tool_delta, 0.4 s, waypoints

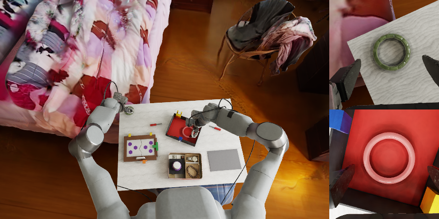R 159 1319 495, -26 97 3, 11 -1 99, 96. L -267 1310 642, 12 93 36, 96 -1 -30, 81. Camera 1391, -1 90 44, 100 1 0

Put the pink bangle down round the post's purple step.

R500499528500500500501 L500500500500500500501
